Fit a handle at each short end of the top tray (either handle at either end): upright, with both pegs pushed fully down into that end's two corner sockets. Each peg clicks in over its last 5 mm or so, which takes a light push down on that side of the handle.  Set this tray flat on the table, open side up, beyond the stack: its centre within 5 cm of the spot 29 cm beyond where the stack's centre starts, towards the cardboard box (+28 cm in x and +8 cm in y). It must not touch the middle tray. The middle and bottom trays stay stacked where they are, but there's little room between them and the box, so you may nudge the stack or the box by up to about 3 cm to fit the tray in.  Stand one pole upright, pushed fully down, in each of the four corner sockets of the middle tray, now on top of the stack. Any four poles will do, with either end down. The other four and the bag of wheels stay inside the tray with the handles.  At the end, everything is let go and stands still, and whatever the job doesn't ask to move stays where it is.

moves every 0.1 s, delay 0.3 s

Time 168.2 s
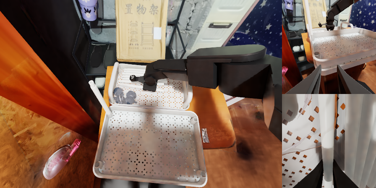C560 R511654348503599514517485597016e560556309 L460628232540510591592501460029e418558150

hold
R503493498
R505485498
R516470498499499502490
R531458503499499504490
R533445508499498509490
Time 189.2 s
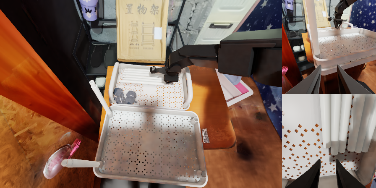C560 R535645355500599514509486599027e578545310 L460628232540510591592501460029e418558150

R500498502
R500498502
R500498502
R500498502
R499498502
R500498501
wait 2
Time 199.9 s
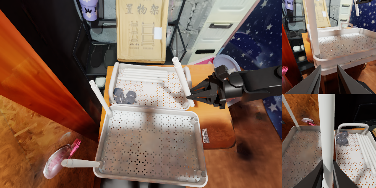C560 R537592300410543506506499600016e635532263 L460628232540510591592501460029e418558150

R514496464499500508490
R511497476499501504490
R509499476499500504490
R508499469500499507490
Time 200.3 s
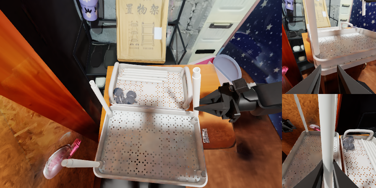C560 R541590289406533504504498600016e638530256 L460628232540510591592501460029e418558150

R513502460497500507490
R510501474497500504490
R509500476498500504490
R509499470500499506490
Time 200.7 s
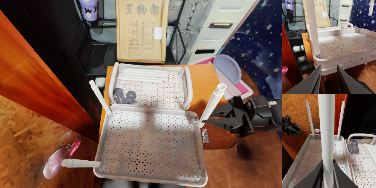C560 R544590278403524503503498600016e641528249 L460628232540510591592501460029e418558150

R513502460497500506490
R509500474498501504490
R508500475498500504490
R509498469500499506490
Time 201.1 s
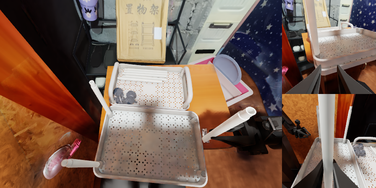C560 R547590269401517501501498600016e642526245 L460628232540510591592501460029e418558150

R513502461497500506490
R510501474497500503490
R507505480498500502490
R508507482500500503490
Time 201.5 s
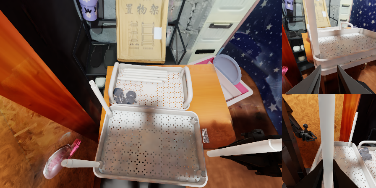C560 R550590255400506500500498600016e643525242 L460628232540510591592501460029e418558150

R509511478497500503490
R508511485
R504512493
R502512497
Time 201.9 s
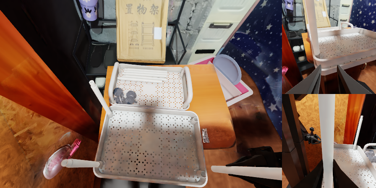C560 R553592248400500499499498600016e643526241 L460628232540510591592501460029e418558150

R500512499
R499511499
R500510499
R500510499
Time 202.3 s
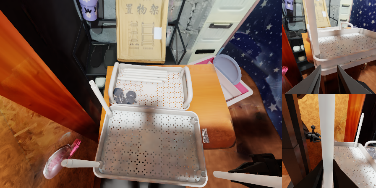C560 R554596246400501500500499600016e643527242 L460628232540510591592501460029e418558150

R499510499
R499507499
R499504499
R499502499
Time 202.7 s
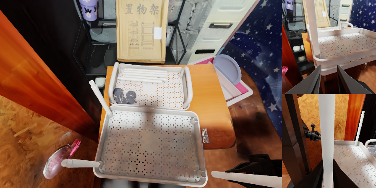C560 R554599246400501500500499600016e642530243 L460628232540510591592501460029e418558150

R499502499
R499502499
R499502499
hold
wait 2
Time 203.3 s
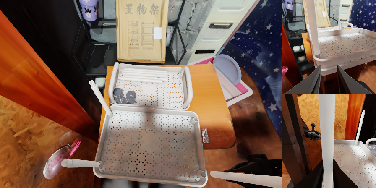C560 R554600246400501500500499600016e642531243 L460628232540510591592501460029e418558150

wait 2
R498500498499500502490
R496500497
R497507498
R499512500
R500510500
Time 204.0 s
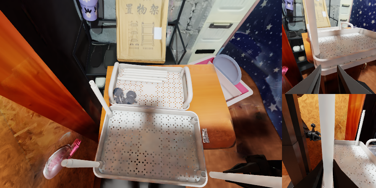C560 R553600245400499499499500600016e641533244 L460628232540510591592501460029e418558150

R501509500
R502509500
R501511500
R500505499
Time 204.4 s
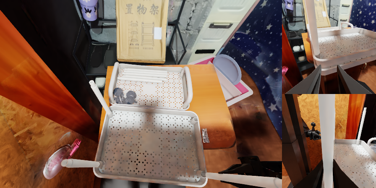C560 R553604245400499500500500600016e641537245 L460628232540510591592501460029e418558150

R500504500
R500505500
R500507500
R501507500
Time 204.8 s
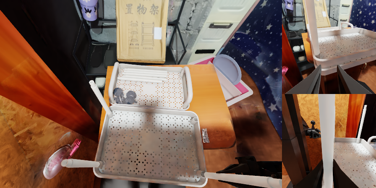C560 R553607245400499500500500600016e640539246 L460628232540510591592501460029e418558150

R501506500
R501503500
hold
hold
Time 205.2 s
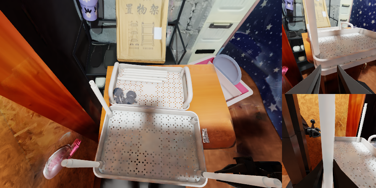C560 R553610245400499500500500600016e639541247 L460628232540510591592501460029e418558150

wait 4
R500502500
R500505500
R499505500
R499505500
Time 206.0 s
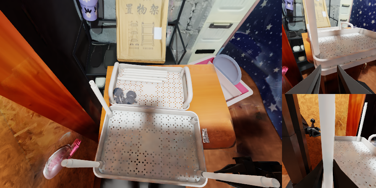C560 R553611245400499500500500600016e639542247 L460628232540510591592501460029e418558150

R499505500
R499504500
hold
hold
